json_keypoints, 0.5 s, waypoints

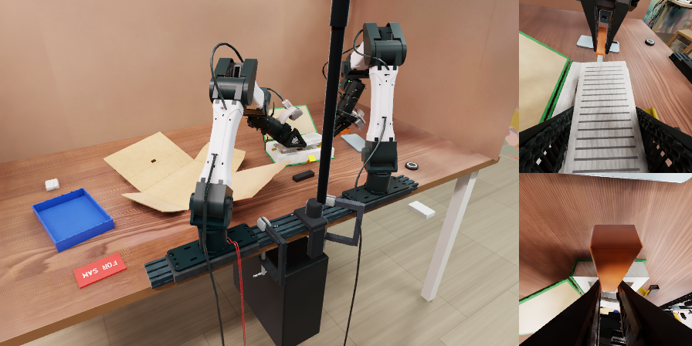R 312 -334 65, 8 41 -91, -99 17 -1, 19. L 323 -196 60, -20 -81 -55, -98 16 12, 77. Camera -592 453 565, 76 -42 -49, -48 -88 0
{"right": {"points": [302.7, -383.5, 174.2, 330.8, -337.5, 65.2, 292.6, -331.0, 65.0]}, "left": {"points": [347.3, -98.7, 126.3, 275.9, -188.4, 66.4, 370.6, -203.7, 54.5]}}

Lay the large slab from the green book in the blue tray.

{"right": {"points": [303.3, -383.4, 175.0, 322.6, -335.8, 66.1, 302.9, -332.4, 65.9]}, "left": {"points": [348.1, -94.6, 199.7, 300.9, -192.5, 141.9, 355.1, -202.0, 140.0]}}
